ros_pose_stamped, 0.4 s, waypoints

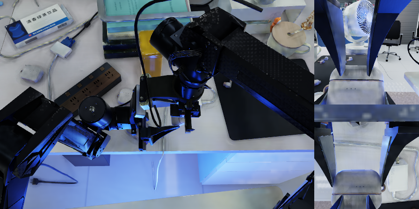R 267 -97 147, 0 7 -100, 99 -10 0, 24. L 268 -86 105, -9 -99 11, -100 9 1, 59. Camera 21 -2 688, 43 -7 -90, -11 -99 3
right_pose: {position: {x: 0.2673, y: -0.0967, z: 0.1467}, orientation: {x: -0.742, y: -0.669, z: -0.024, w: 0.024}}
right_gripper: {position: 0.0235}
left_pose: {position: {x: 0.2680, y: -0.0862, z: 0.1053}, orientation: {x: 0.452, y: -0.488, z: 0.500, w: 0.555}}
left_gripper: {position: 0.0592}

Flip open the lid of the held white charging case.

right_pose: {position: {x: 0.2667, y: -0.1177, z: 0.1445}, orientation: {x: -0.742, y: -0.669, z: -0.022, w: 0.022}}
right_gripper: {position: 0.0224}
left_pose: {position: {x: 0.2689, y: -0.0860, z: 0.1060}, orientation: {x: 0.449, y: -0.489, z: 0.502, w: 0.554}}
left_gripper: {position: 0.0191}
